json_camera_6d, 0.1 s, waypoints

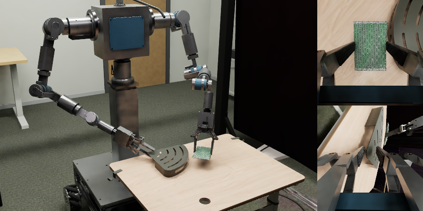R -41 248 1913, 88 46 -13, 37 -83 -42, 33. L 231 248 1875, -10 99 -1, -95 -9 28, 80. Camera 933, 0 -94 -34
{"right": {"position": [-0.041, 0.248, 1.913], "rotation": [0.304, -0.323, 0.896, 0.373, -0.826, -0.424], "gripper": 0.033}, "left": {"position": [0.231, 0.248, 1.875], "rotation": [-0.279, -0.040, -0.959, -0.955, -0.093, 0.282], "gripper": 0.080}}

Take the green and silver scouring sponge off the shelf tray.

{"right": {"position": [-0.041, 0.248, 1.914], "rotation": [0.306, -0.326, 0.894, 0.371, -0.824, -0.427], "gripper": 0.034}, "left": {"position": [0.249, 0.273, 1.881], "rotation": [-0.262, -0.041, -0.964, -0.960, -0.088, 0.265], "gripper": 0.073}}
